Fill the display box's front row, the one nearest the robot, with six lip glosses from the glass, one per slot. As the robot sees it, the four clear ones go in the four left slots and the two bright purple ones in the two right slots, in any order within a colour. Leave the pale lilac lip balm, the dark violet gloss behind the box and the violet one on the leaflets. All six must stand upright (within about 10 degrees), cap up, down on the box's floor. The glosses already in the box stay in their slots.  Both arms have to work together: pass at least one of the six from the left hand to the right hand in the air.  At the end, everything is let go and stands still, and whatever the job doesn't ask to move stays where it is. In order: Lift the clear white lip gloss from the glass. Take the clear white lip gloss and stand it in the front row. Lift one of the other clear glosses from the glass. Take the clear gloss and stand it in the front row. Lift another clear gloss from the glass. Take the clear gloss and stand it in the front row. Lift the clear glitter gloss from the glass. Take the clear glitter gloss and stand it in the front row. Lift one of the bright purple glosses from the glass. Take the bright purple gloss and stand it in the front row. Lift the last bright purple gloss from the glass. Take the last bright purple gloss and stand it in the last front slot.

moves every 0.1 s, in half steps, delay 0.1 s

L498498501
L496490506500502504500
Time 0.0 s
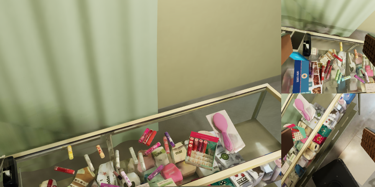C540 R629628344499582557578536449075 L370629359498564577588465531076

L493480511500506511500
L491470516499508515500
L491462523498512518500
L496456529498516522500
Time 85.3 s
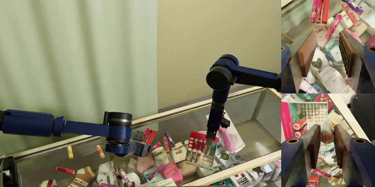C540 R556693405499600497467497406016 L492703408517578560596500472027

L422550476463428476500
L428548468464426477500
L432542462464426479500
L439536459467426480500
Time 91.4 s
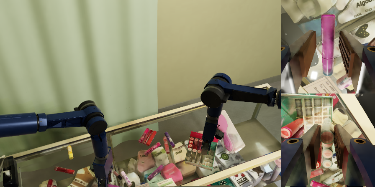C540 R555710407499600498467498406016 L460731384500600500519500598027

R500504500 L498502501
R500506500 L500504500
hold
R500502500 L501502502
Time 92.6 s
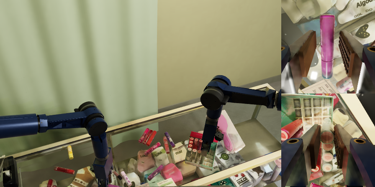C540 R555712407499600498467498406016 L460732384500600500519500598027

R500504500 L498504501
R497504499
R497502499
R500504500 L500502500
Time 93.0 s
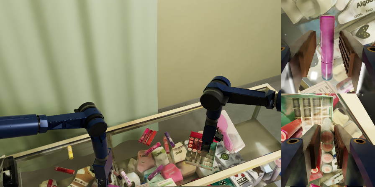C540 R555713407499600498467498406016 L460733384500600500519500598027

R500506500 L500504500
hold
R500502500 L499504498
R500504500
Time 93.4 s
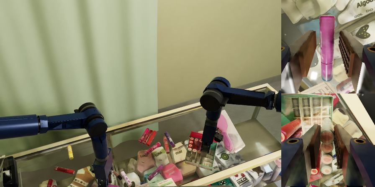C540 R555714407499600498467498406016 L459733384500600500519500598027

hold
R500504500 L501502502
R500504500 L501504502
hold
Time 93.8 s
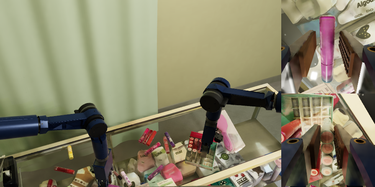C540 R555714407499600498467498406016 L459734384500600500519500598027

R500504500 L500502500
R500506500 L500504500
hold
hold
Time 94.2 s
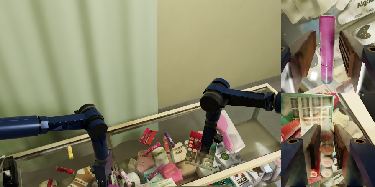C540 R555715407499600498467498406016 L460734384500600500519500598028

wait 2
L500498500
L500496500
hold
R500500500500500500517 L500498500500500500483
R500500500500500500517 L500500500500500500483
R500500500500500500513 L500500500500500500488
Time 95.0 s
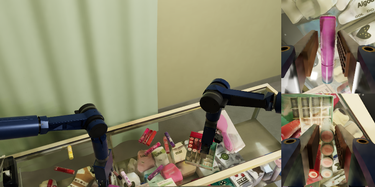C540 R555715407499600498467498406024 L460734384500600500519500598019

hold
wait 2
L500500500500500500505
R500490500 L500490500
R500482500 L500482500
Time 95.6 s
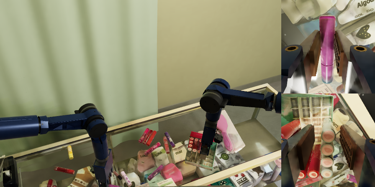C540 R555715407499600498467498406031 L460734384500600500519500598015

R498470501 L501470502
R500460500 L501460502
R491458504499500509500 L521456511501496491500
R481460505498500518500 L543458522503492484500
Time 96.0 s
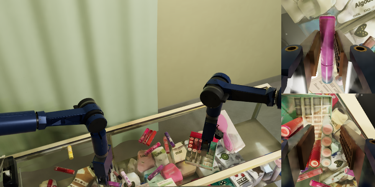C540 R554709407498600498467497406031 L461727385501600500519499598015

R475450507497500527500 L564446533502488476500
R469440508496500534500 L579432539503488469500
R469436508496502536500 L581428544503486469500
R469436509496502536500 L582428542503486469500
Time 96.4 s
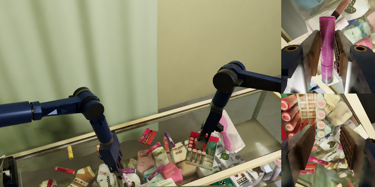C540 R547698408477597495469488406031 L475715391520598503510495599015

R469436509496502534500 L582430542503486469500
R469434509496502534500 L582430542503486469500
R467434508496500536500 L582428542503486469500
R468436510496502536500 L581428540503486469500
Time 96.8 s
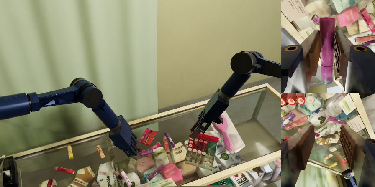C540 R540684409452587492474477406031 L493700399542590508498492600015

R469436509496502534500 L582430542503486469500
R469436508496500534500 L584430541501486470500
R473448508496502529500 L568442532502488476500
R479458506498502522500 L554454524501492480500
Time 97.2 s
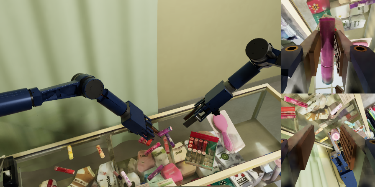C540 R532671411432572490480469407031 L510685408560579515486492599015

R491478504498500511500 L528476513500496489500
R499494503 L507496502
R500500500
hold
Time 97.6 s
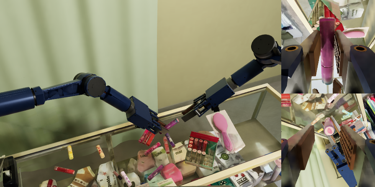C540 R531667412426567490482466408031 L515681411565574517482493598015

hold
L507494502
L514488503
L525480503
L532474505
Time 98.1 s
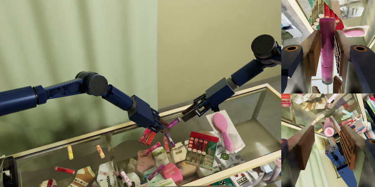C540 R531667412426567490482466408031 L518679411565574517482493598015

L529478504
L522484502
L511492500
hold
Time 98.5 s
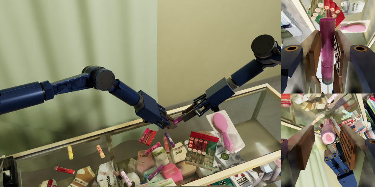C540 R531667412426567490482466408031 L523675412565574517483493598015

hold
hold
R500500500500500500479
R500500500500500500479
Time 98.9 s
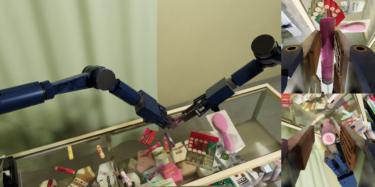C540 R531667412426567490482466408028 L523675412565574517483493598015

R500500500500500500486
R500500500500500500495
R500500500500500500495
R500500500500500500495
R500500500500500500505 L500500500500500500514
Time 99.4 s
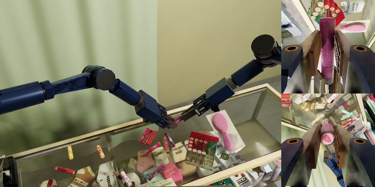C540 R531666412426567490482466408016 L523675412565574517482493598015

L500500500500500500513
L500500500500500500511
hold
hold
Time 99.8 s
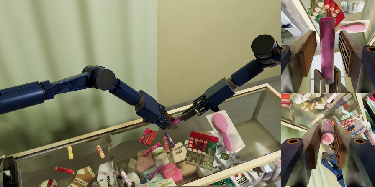C540 R531666412426567490482466408016 L523675412565574517482493598027

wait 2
R516486503 L484482497
R534472504 L469464492
R523478504 L478474498
R505492502 L494492500
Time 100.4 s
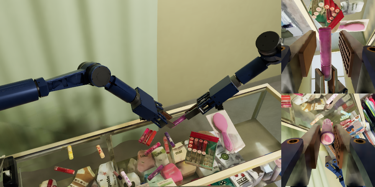C540 R534664412426567490482466408016 L519671411565574517482493598027

hold
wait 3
R502510495500500496500
R510532481497496486500
R519558465494492472500
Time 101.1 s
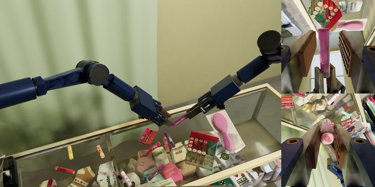C540 R536665411428569489482466408016 L519670412565574517482492598027

R529578457496492461500
R541586457499492451500
R555582464501494446500
R559570475505496447500
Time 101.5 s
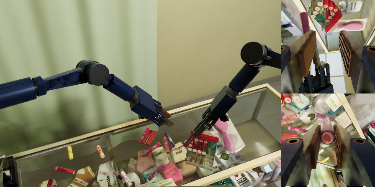C540 R544681403454587484475470408016 L519670412565574517482492598027

R558556491511498449500
R555540505515498454500
R545524511517500461500
R531512514515500473500
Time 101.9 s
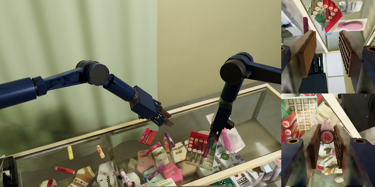C540 R557692402489599492468489406016 L519670412565574517482492598027

R516504509509500484500
R505500502504500494500
hold
hold
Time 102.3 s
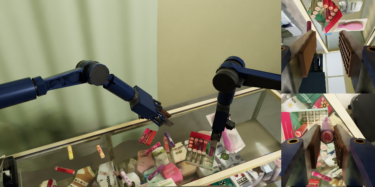C540 R560693403499600498467498406016 L519670412565574517482492598027

hold
hold
L499512498499498503500
L499538496491494510500
L496574491479486519500
